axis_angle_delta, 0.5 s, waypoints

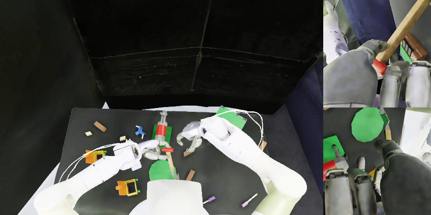R 429 -96 216, -38 14 -91, -79 -57 24, 33, tips -42 -82 196, -38 -120 194, -18 -81 94, 4 -77 91, 19 -89 78. L 390 -13 223, -39 -83 -39, 87 -20 -45, 13, tips -39 90 190, -38 112 191, -19 77 97, 5 76 97, 19 85 80. Camera 75 38 1285, 47 -2 -88, -2 -100 1

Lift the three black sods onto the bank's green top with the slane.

right position: 0.0 0.0 0.0; gripper: 3.5; thumb: 0.0 0.0 0.0; index: 0.0 0.0 0.0
left position: -0.3 -0.1 0.8; rotation: -0.16 -0.97 0.16 4.3; gripper: 0.0; index: 0.0 0.0 0.0
